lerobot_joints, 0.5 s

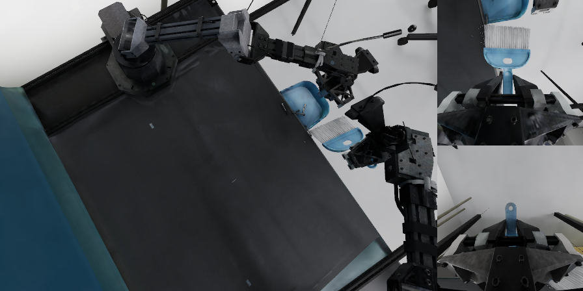R joints 51 68 -57 5 73 -41, -482 -84 -49, -12 -1 -99, 0 100 -1, 22. L joints -47 33 -17 -1 70 -42, -380 122 89, -5 -2 -100, -99 9 5, 24. Camera 11 9 792, -10 -15 -98, -85 53 0
{"right_j1.pos": 50.8, "right_j2.pos": 68.3, "right_j3.pos": -57.1, "right_j4.pos": 5.2, "right_j5.pos": 73.2, "right_j6.pos": -40.8, "right_grip.pos": 33, "left_j1.pos": -47.5, "left_j2.pos": 33.0, "left_j3.pos": -16.6, "left_j4.pos": -1.0, "left_j5.pos": 70.2, "left_j6.pos": -42.0, "left_grip.pos": 35}

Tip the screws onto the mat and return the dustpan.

{"right_j1.pos": 49.7, "right_j2.pos": 67.8, "right_j3.pos": -57.2, "right_j4.pos": 5.2, "right_j5.pos": 73.8, "right_j6.pos": -40.4, "right_grip.pos": 0, "left_j1.pos": -46.6, "left_j2.pos": 31.2, "left_j3.pos": -15.3, "left_j4.pos": -1.5, "left_j5.pos": 70.8, "left_j6.pos": -36.7, "left_grip.pos": 0}
